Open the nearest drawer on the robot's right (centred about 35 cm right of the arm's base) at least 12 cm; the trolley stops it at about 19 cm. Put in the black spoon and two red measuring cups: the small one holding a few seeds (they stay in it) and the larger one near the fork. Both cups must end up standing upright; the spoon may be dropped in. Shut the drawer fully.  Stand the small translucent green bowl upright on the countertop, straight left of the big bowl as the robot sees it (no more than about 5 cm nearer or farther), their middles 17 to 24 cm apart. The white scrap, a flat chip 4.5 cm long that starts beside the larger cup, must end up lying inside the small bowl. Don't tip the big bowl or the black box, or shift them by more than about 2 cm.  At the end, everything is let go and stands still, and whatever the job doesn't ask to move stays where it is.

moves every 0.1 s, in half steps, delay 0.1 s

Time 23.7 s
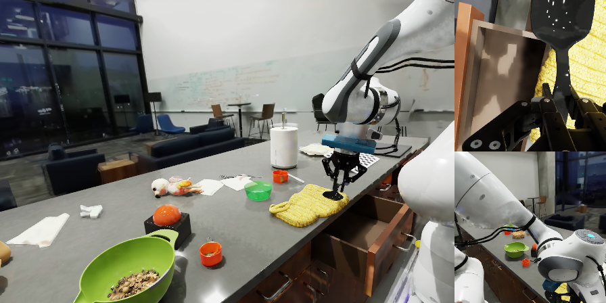C514 R591585423483599502426486565019e603458321

R650516495483570513490
R628546502484560511490
R578584508486538507490
R545614518488522503490
R523632523492508500490
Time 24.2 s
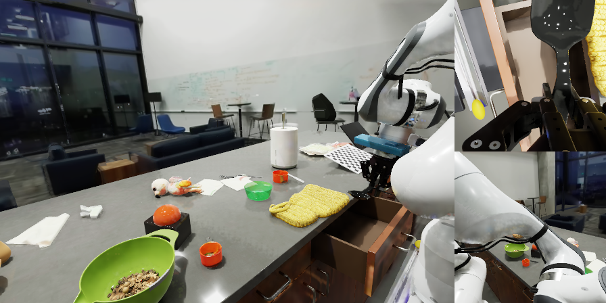C514 R615591420476597504458486590019e604458325

R513642523494500498490
R517638519494498496490
R521628519496496494490
R523602523498494494490
R521580527500494496490
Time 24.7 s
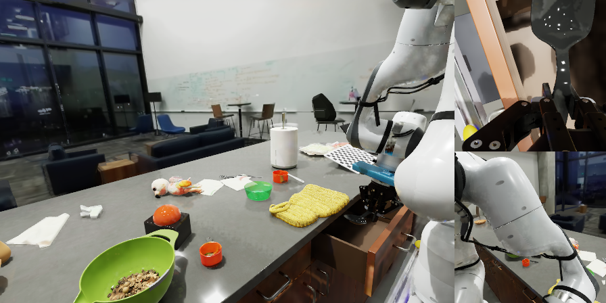C514 R614614419475597501463489592019e599460350

R517550529500494496490
R515530527
R513514525502496500514
R509508524504496500514
R507506522504498502514
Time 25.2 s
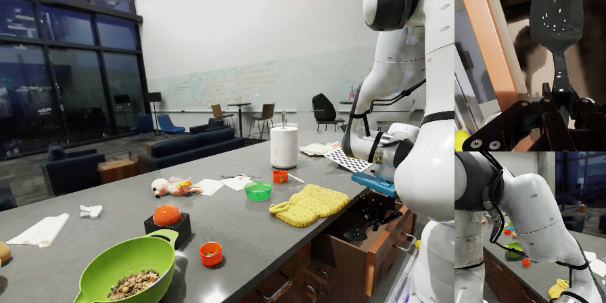C514 R616621420477597499461491592019e595464362

R507504522504498502507
R507506518
R507506512
R502504506
hold
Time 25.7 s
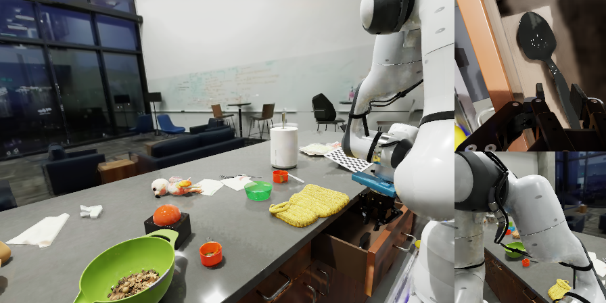C514 R617621422477597501460489591033e595465364

hold
R496496498
R496496498
R496496498
R496496498
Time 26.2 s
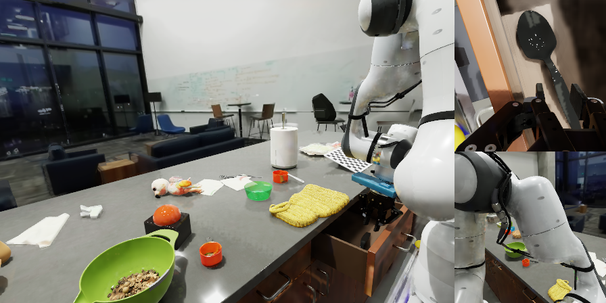C514 R617622423477597501460490591033e594465365

R496496498
R498496500
R498496500
R498496500
R498496500
R498496500
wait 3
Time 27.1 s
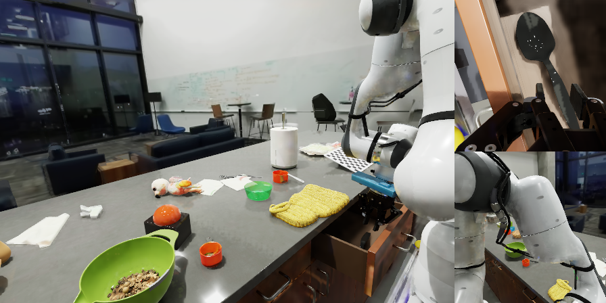C514 R617622423476597501460489591033e595465364

hold
hold
R500500496
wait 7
R504470500500500494500
R504440498500500490500
R502392498499502486500
R494356500501504484500
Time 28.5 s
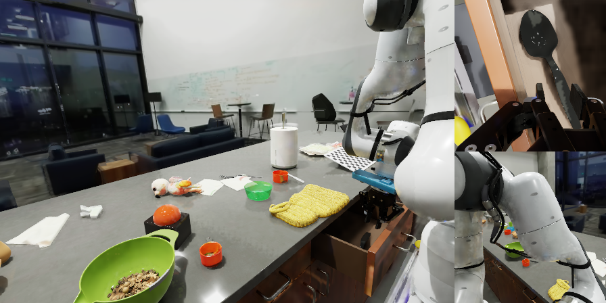C514 R619618422480598499459492591033e596463359

R473332515503506486500
R457322530506508490500
R439338559506510492500
R430360585502510494500
R419400614498508492500
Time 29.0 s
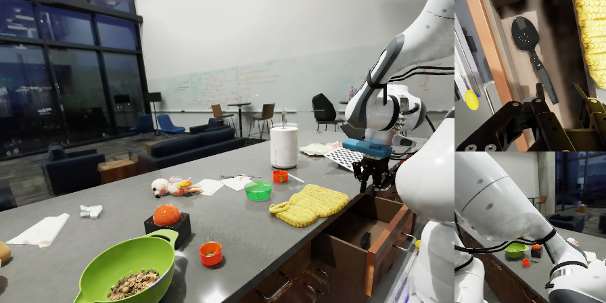C514 R613590428487599502460493591033e603458333

R412436636495508488500
R401470653491508488500
R396494663489508488500
R394512671489508488500
R394522675489508488500
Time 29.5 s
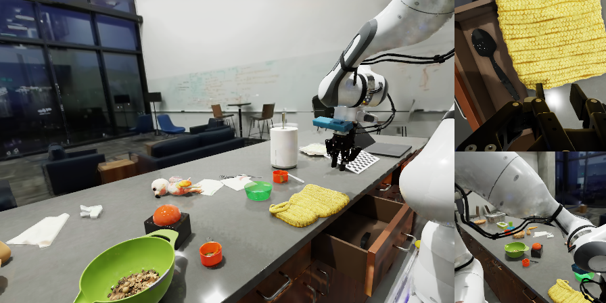C514 R598575447489599504462492592033e599458336

R392526677491508488500
R390526677491508488500
R386526678491508488500
R384526676492508490500
R380528678494508490500
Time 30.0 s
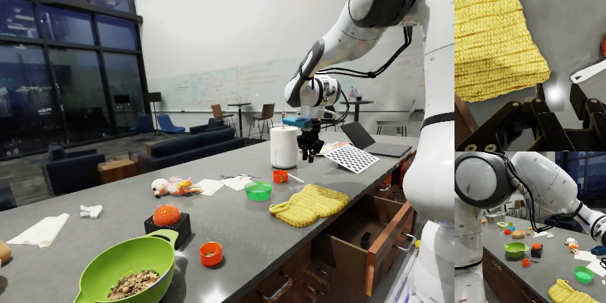C514 R578574477494600503466495594033e585466363

R378530678494508490500
R384540666494508490510
R389550655496508492509
R415566616496506494509
R438576581496504496500
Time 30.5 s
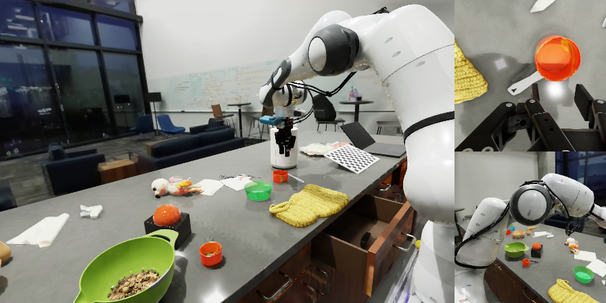C514 R561574503499600502469498595043e575481384

R460566548496504498500
R471550529
R473532517
R472524509
R470522505
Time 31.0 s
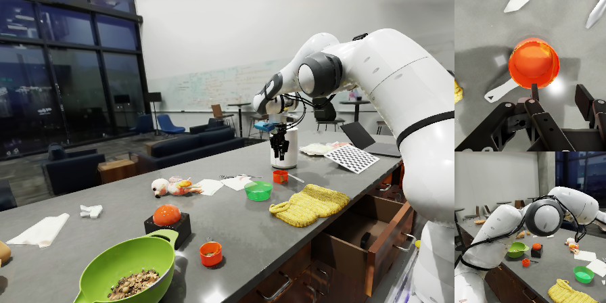C514 R558580511501600502470498595044e572491392

R470526503
R474526505
R484520507
R492512506
hold
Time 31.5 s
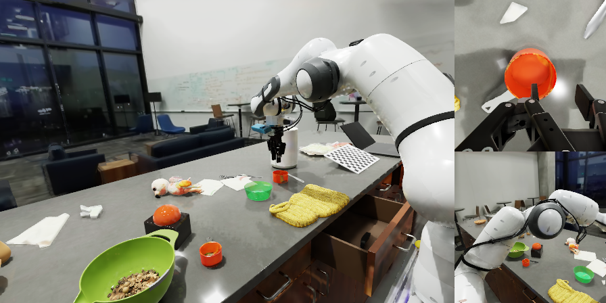C514 R555583511500600500471500596044e571494394

R502496500
R502492498
R502494496
R500496494
R500498494
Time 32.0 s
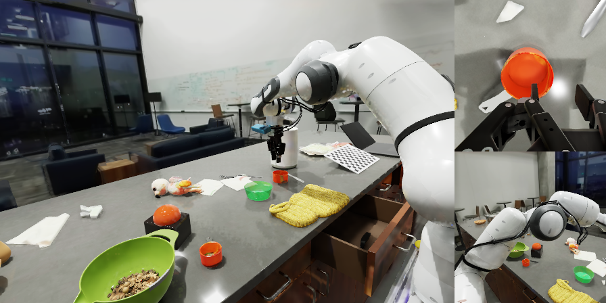C514 R555583512500600500471500596044e571495395

R500498494
R500498494
R500498494
R500498494
R500498494
R502498494
R502500494
R502500494
R500502496
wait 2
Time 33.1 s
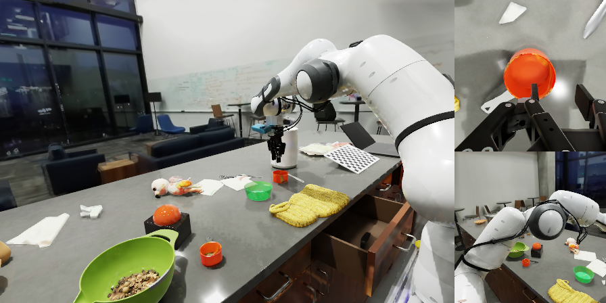C514 R555583511500600500471500596044e571494394

R498522504500496500500
R498544508
R499566512502494500500
R499582518502492500500
R499586522504494500500
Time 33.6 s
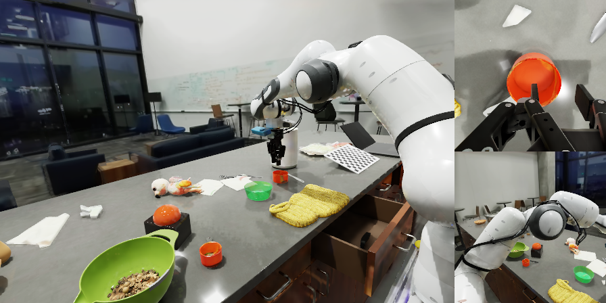C514 R554588510500600498471501596044e571495395

R501582524504494500500
R501568524504496500500
R501556522504496500500
R501538522504496502500
R501524522506496502500
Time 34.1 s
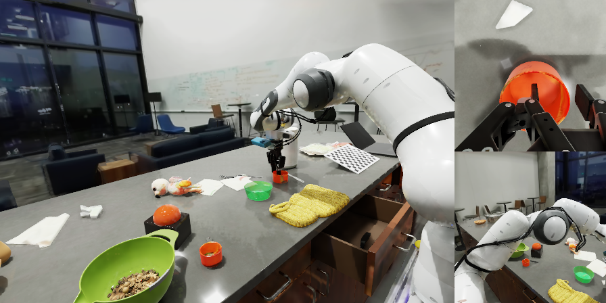C514 R554600510501600498470502595044e570499397

R501514522506496502500
R501510522504496502500
R501510520
R501510520
R501510520
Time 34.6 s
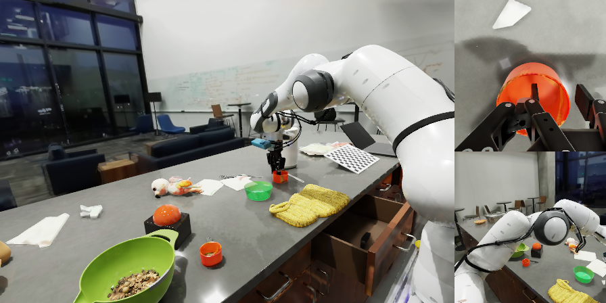C514 R554601510500600498469502595044e570500397

R501508516
R499506514
R498502510
R496500506
hold
